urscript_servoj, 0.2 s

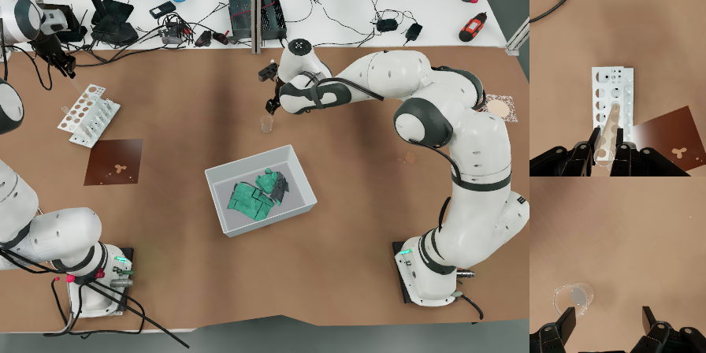R joints 32 39 7 -94 -7 143 5, 576 -71 100, 16 13 -98, 62 -78 0, 77. L joints 14 14 -3 -105 0 119 33, 611 661 263, 3 -2 -100, -36 -93 1, 19. Camera -236 19 1145, 44 -2 -90, -3 -100 1
servoj([0.5535, 0.6884, 0.1268, -1.6418, -0.1306, 2.4969, 0.0805]) # right
rq_move(24) # right
servoj([0.2393, 0.2399, -0.0511, -1.8262, 0.0011, 2.0826, 0.5768]) # left
rq_move(199) # left

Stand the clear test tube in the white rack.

servoj([0.5583, 0.6938, 0.1307, -1.6452, -0.1297, 2.5100, 0.0798]) # right
rq_move(25) # right
servoj([0.2417, 0.2542, -0.0506, -1.8224, 0.0021, 2.0937, 0.5813]) # left
rq_move(255) # left
